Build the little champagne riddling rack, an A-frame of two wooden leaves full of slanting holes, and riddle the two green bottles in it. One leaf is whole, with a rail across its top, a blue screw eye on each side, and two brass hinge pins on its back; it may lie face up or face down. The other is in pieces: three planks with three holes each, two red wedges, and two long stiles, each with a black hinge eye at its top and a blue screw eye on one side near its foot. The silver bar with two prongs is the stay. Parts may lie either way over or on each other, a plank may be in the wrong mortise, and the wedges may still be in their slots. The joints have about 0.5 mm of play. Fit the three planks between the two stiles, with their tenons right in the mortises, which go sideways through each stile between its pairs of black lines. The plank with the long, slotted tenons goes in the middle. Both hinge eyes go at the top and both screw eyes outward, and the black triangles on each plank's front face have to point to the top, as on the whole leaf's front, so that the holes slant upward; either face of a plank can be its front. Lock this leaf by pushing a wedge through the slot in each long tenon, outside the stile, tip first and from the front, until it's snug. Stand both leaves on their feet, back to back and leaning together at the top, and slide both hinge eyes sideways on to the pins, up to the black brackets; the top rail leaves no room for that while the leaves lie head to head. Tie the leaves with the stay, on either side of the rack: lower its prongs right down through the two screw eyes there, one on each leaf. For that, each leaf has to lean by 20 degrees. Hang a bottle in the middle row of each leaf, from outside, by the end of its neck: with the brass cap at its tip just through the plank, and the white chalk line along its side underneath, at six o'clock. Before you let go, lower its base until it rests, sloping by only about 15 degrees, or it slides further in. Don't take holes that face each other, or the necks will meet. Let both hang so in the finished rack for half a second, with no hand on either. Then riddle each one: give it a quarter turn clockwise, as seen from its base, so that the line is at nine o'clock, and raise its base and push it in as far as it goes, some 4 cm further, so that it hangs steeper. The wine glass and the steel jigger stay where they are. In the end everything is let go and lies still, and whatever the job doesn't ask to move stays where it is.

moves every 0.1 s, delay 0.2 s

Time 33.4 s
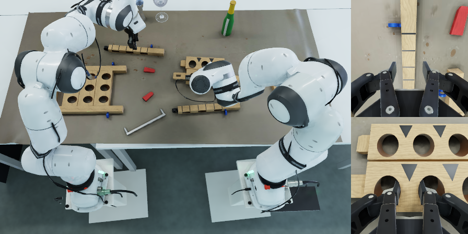C567 R525787422504581559600500493033e583656331 L445777464499600500490500401052e402673358

R496507506
R497504504
R499501501
hold
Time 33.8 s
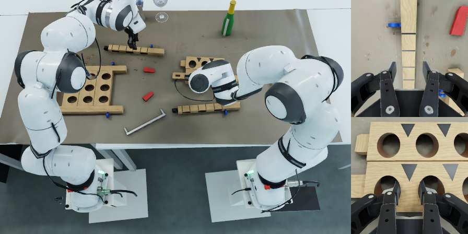C567 R524790424504581558600500493033e583657334 L445777464499600500490500401052e402673358

R500500498
R500500498
R500500498
R500500498
R500500498
R501500498
R501500498
R501500498
R501500498
R501500498499500500518
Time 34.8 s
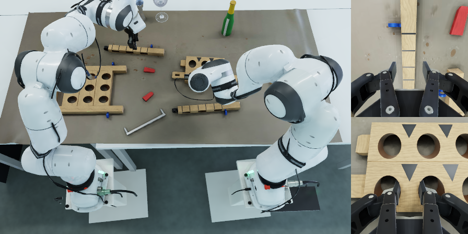C567 R523790425504581558600500493033e582658334 L445777464499600500490500401052e402673358

R501500498499500500518
R501500498499500500518
R501500498499500499513
R501500498
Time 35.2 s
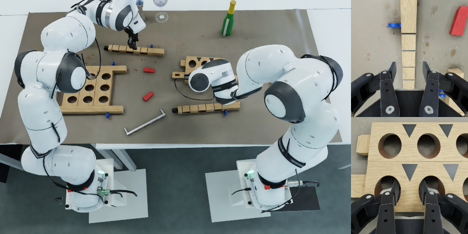C567 R523790425503582558600501493050e583658334 L445777464499600500490500401052e402673358

R501500498
R501500498
hold
hold
